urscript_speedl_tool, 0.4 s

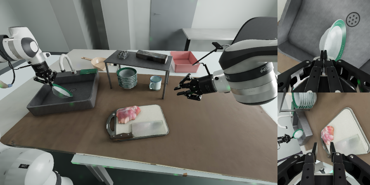R 188 384 455, -67 60 43, 51 80 -33, 30. L -593 464 634, 0 100 -3, 74 2 67, 4. Camera 623, -1 65 76, 100 2 0

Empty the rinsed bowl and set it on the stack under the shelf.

speedl(in_tool([0.000, 0.000, 0.000, 0.00, 0.00, 0.00]), a=5) # right
rq_move(167) # right
speedl(in_tool([-0.006, -0.010, -0.018, 0.28, -0.01, 0.07]), a=5) # left
rq_move(255) # left
